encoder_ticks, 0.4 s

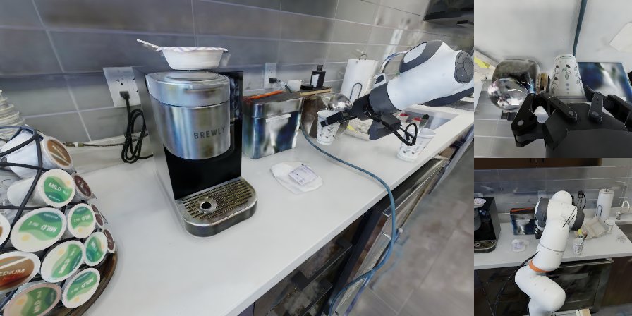R joints -47 27 39 -110 -144 174 126, 714 -61 134, 80 -3 -60, 5 100 0, 82. Camera 328 606 370, 73 -47 -50, -54 -84 1
1515,2353,2492,801,411,4032,3477,82

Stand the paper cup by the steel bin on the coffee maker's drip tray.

1529,2250,2525,699,454,4006,3508,83
